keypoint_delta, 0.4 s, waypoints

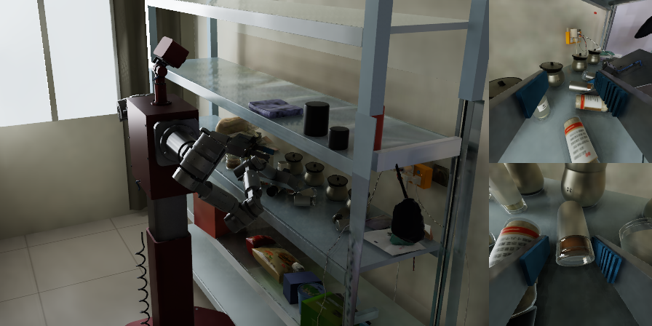R 187 838 2004, 48 60 64, 80 1 -60, 50. L 100 727 2099, 92 21 -34, -34 1 -94, 58. Base. Camera 863, 0 34 94, 100 0 0

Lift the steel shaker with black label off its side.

R501502502515500487483500512 L500500500502500504498500496 B500500500
